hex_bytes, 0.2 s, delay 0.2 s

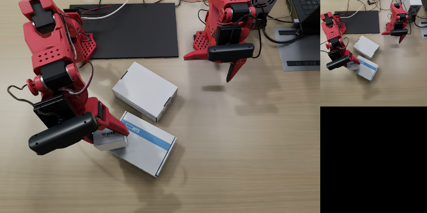R -109 404 84, 15 93 -35, -98 8 -19, 58. L 155 469 248, 4 91 -40, 100 -5 0, 116. Camera 514, 1 94 34, 100 -1 0

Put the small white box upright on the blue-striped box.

80D75983182D7DD7788B6800800800800800800000
